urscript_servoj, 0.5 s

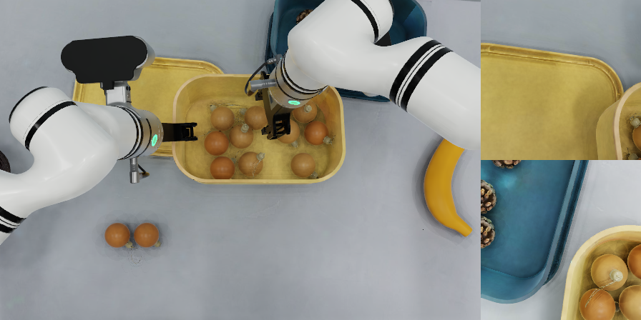R joints 82 101 37 42 84 -65 -57, 429 -55 102, 11 13 -99, -98 -17 -13, 44. L joints -41 -111 109 81 145 75 -224, 402 72 89, 30 -25 -92, -3 -97 25, 4. Camera 154 15 857, 26 -4 -96, -1 -100 4
servoj([1.4386, 1.7607, 0.6510, 0.7409, 1.4633, -1.1287, -0.9965]) # right
rq_move(72) # right
servoj([-0.7115, -1.9409, 1.9084, 1.4126, 2.5304, 1.3118, -3.9058]) # left
rq_move(238) # left

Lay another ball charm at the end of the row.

servoj([1.4492, 1.8997, 0.6609, 0.5057, 1.4765, -1.0613, -1.1230]) # right
rq_move(193) # right
rq_move(255) # left
